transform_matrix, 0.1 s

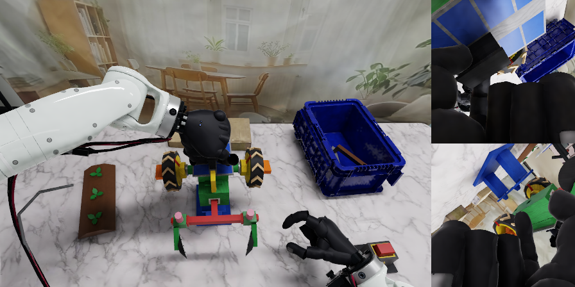R 346 -181 123, -4 100 -5, -100 -4 -3, 30, tips -18 -136 198, -6 -170 192, -30 -137 94, -13 -136 82, 2 -128 80. L 463 -7 251, 0 1 -100, 20 -98 -1, 13, tips -26 156 181, -17 165 176, -29 139 86, -18 136 76, 1 130 70. Camera 86 -10 715, 68 0 -73, -1 -100 0
right matrix: 0.029 -0.999 -0.041 0.346 -0.053 -0.042 0.998 -0.181 -0.998 -0.026 -0.055 0.123; gripper: 0.030; thumb: -0.018 -0.136 0.198; index: -0.006 -0.170 0.192; middle: -0.030 -0.137 0.094; ring: -0.013 -0.136 0.082; little: 0.002 -0.128 0.080
left matrix: 0.980 0.201 0.003 0.463 0.201 -0.980 0.008 -0.007 0.004 -0.008 -1.000 0.251; gripper: 0.013; thumb: -0.026 0.156 0.181; index: -0.017 0.165 0.176; middle: -0.029 0.139 0.086; ring: -0.018 0.136 0.076; little: 0.001 0.130 0.070

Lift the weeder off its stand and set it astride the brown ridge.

right matrix: 0.029 -0.999 -0.042 0.346 -0.054 -0.043 0.998 -0.180 -0.998 -0.027 -0.055 0.123; gripper: 0.034; thumb: -0.017 -0.137 0.198; index: -0.006 -0.169 0.191
left matrix: 0.979 0.202 0.005 0.464 0.202 -0.979 0.005 -0.005 0.006 -0.003 -1.000 0.252; gripper: 0.000
